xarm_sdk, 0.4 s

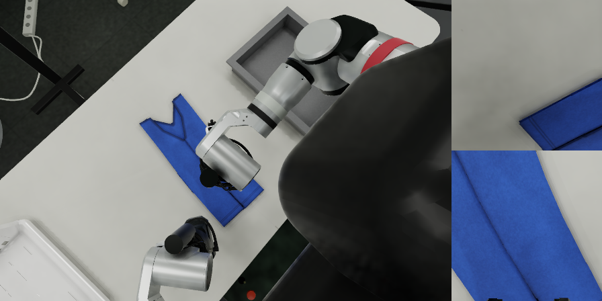R 282 -19 112, 11 -4 -99, -53 -85 -2, 32. L 195 142 102, 4 -24 -97, 83 -54 17, 35. Camera 176 81 922, 16 -17 -97, -73 -68 0
right.set_servo_cartesian([282.0, -19.2, 112.1, -178.8, -6.6, -32.1])
right.set_gripper_position(303)
left.set_servo_cartesian([195.1, 141.8, 101.7, 169.9, 10.1, 55.2])
left.set_gripper_position(331)

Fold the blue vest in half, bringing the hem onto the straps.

right.set_servo_cartesian([214.4, -28.8, 90.7, -174.4, 4.2, -64.5])
right.set_gripper_position(294)
left.set_servo_cartesian([180.3, 102.5, 86.3, 174.8, 13.8, 69.7])
left.set_gripper_position(342)
